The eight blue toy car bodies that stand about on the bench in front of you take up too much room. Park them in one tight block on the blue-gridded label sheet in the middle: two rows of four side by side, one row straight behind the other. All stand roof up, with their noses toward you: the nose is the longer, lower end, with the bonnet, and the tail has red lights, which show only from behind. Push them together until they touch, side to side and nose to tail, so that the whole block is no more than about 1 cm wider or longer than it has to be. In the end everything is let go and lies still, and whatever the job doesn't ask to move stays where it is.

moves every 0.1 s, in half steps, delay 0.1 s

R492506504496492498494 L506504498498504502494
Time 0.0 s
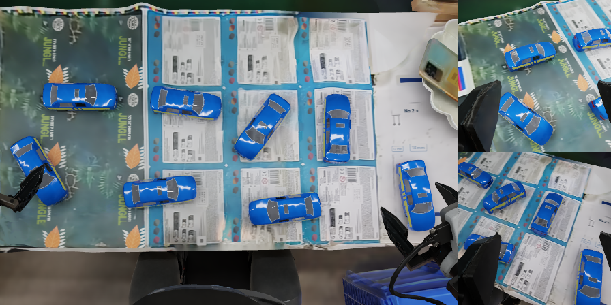C582 R567664257464559572590503543080e569658191 L431670273533560573593494463080e425665208

R486512509492482496494 L514510497496510502494
R481516515488474493488 L522514495494514504488
R477518517487470491488 L526514495494518504488
R479518515487472491489 L524512495492516504489
R479518513487472491494e523466515 L524512495494518504494
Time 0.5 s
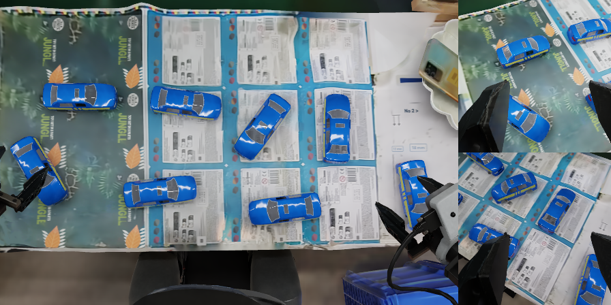C582 R563667259456566561583503556064e572655194 L434673272537564568590494457064e425664207

R479518515489472491500e525464519 L526512495494518504500
R477516515490472493500 L526512495494518504500e492486492
R477516515492472492500 L526512495494516506500e490482495
R479516517491470488500 L526512495494518506500
R481516515491472488500 L526512497496516504500
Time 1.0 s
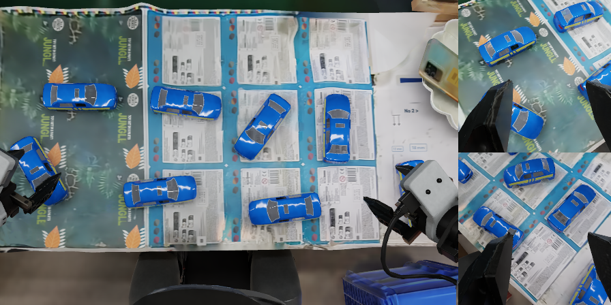C582 R558671263450574545570503572060e577649199 L439676270542569559584494447060e424662206

R481516515491472488500 L524512497494516504500
R481518515491472488500 L524512495494516504500
R481516515493472488500 L522512495494516506500
R481518515493472486500 L524510497496516506500
R481518517493472486500 L524512497496518506500
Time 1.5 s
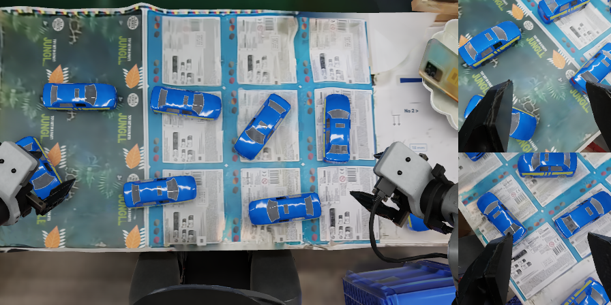C582 R554674265448580530554504584060e580644206 L443679269546572552579494439060e423661207

R483516517493472486500 L524510497496516506500
R485518515493472486500 L524512497496516506500
R483520515495472484500 L524512497496516506500
R485518513495474484500 L522512495496516506500
R485520513495472484500e496484542 L522510497498516506500
